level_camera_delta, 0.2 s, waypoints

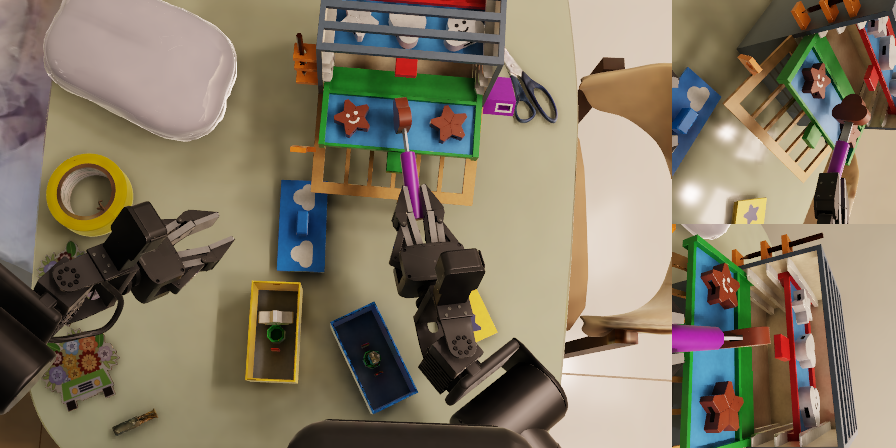R 100 978 254, -15 24 96, 98 14 12, 18. L -152 965 207, 69 57 45, 55 0 -84, 29. Camera 1168, 0 97 22, 100 0 0

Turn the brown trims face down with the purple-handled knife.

R502501500498500518482 L500500500500500500501
